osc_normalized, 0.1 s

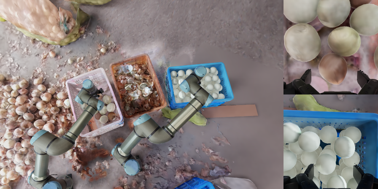R 482 -904 331, 1 -1 -100, 13 99 -1, 76. L 687 -125 103, 2 0 -100, -14 99 0, 88. Camera 110 -401 1612, 30 -9 -95, -25 -97 1

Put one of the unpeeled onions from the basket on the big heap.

[0.000, 0.000, 0.000, 0.000, 0.000, 0.000, -0.73, 0.001, 0.003, -0.032, 0.000, 0.009, 0.017, -1.00]
